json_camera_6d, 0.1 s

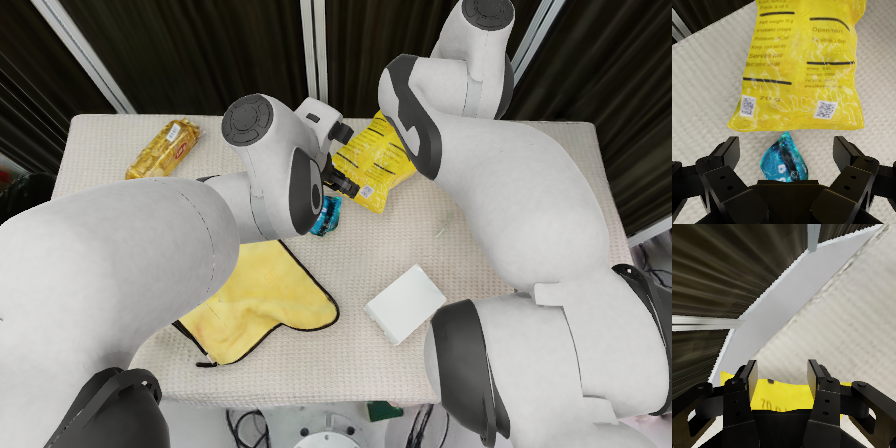R 194 -238 903, -1 13 99, 69 72 -9, 45. L -9 -85 833, 29 12 95, 80 51 -31, 82. Camera 849, 0 -37 -93
{"right": {"position": [0.194, -0.238, 0.903], "rotation": [0.721, -0.686, 0.099, 0.693, 0.716, -0.087], "gripper": 0.045}, "left": {"position": [-0.009, -0.085, 0.833], "rotation": [0.515, -0.855, -0.055, 0.805, 0.505, -0.311], "gripper": 0.082}}

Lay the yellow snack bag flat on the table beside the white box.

{"right": {"position": [0.193, -0.244, 0.900], "rotation": [0.720, -0.687, 0.097, 0.694, 0.715, -0.084], "gripper": 0.045}, "left": {"position": [-0.009, -0.088, 0.840], "rotation": [0.519, -0.854, -0.042, 0.812, 0.507, -0.290], "gripper": 0.082}}
